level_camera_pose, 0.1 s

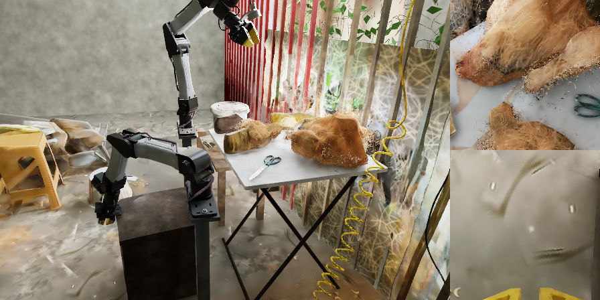R -506 831 1109, -35 92 16, 88 28 38, 9. L 110 111 1276, 73 65 -23, -33 4 -94, 94. Camera 1191, 0 40 91, 100 -1 0
R374708527465592516588528538009 L528528569573565477467504406094

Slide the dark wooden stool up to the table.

R389711531481597518594512531010 L528528569572565477467504406094
